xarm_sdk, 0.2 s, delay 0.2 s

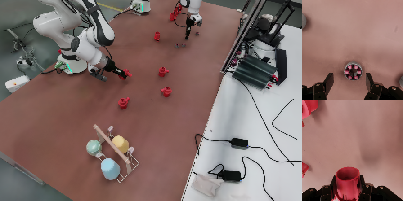R 393 -513 111, 36 45 -82, -93 25 -27, 46. L 575 285 32, -2 1 -100, 29 -96 -2, 60. Camera 853 -1126 859, -22 56 -80, 89 44 6
right.set_servo_cartesian([393.2, -512.7, 110.9, -161.7, 30.3, -95.3])
right.set_gripper_position(459)
left.set_servo_cartesian([575.3, 285.1, 32.5, -179.1, 0.7, 17.0])
left.set_gripper_position(603)

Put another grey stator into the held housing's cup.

right.set_servo_cartesian([395.9, -444.8, 119.5, -141.1, 27.1, -72.1])
right.set_gripper_position(62)
left.set_servo_cartesian([584.3, 280.0, 23.7, -180.0, 0.1, 17.1])
left.set_gripper_position(604)
